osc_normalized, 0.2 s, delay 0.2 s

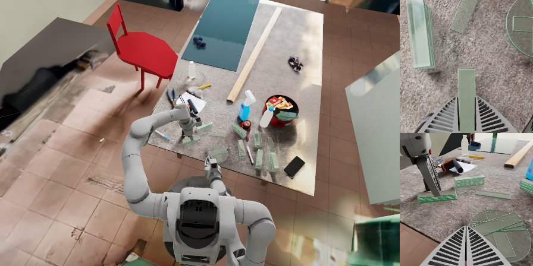R 418 -42 64, 83 17 -53, 21 -98 0, 0. L 574 88 37, 6 -13 -99, -93 -36 -1, 26. Camera -161 -2 1323, 52 2 -85, 7 -100 2

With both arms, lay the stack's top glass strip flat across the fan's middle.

[0.000, 0.000, 0.000, 0.000, 0.000, 0.000, 1.00, -0.023, -0.020, 0.048, 0.001, 0.007, 0.006, 0.73]
